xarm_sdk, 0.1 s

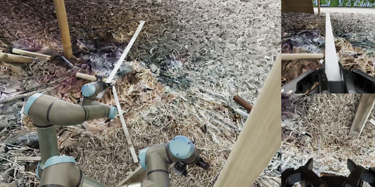R 373 -259 413, 50 -1 -86, 0 100 -1, 88. L 591 561 240, 78 34 -53, 40 -92 0, 33. Camera -211 -458 1352, 54 48 -69, 66 -75 0
right.set_servo_cartesian([373.1, -259.5, 412.8, -179.3, 30.3, -179.4])
right.set_gripper_position(850)
left.set_servo_cartesian([590.5, 561.2, 240.3, 180.0, -58.0, 23.6])
left.set_gripper_position(321)

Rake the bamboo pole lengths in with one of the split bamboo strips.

left.set_servo_cartesian([713.6, 496.7, 240.3, 180.3, -57.5, 15.3])
left.set_gripper_position(4)
